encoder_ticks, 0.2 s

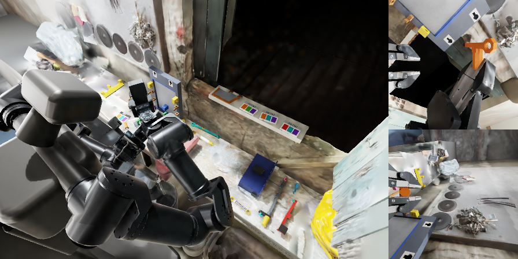R joints -35 -32 45 -142 -63 44 -18, 343 118 292, 44 89 -11, 90 -44 2, 16. L joints -12 30 -73 -102 32 -64 30, 362 24 207, 80 -25 55, -57 -59 56, 20. Camera 12 -461 824, 48 41 -77, 65 -76 0
1654,1688,2558,428,1334,2547,1838,16,1909,2390,1217,886,2416,1323,2387,20

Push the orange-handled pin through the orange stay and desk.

1491,1696,2605,462,1237,2629,1845,0,1909,2390,1217,886,2416,1323,2387,21
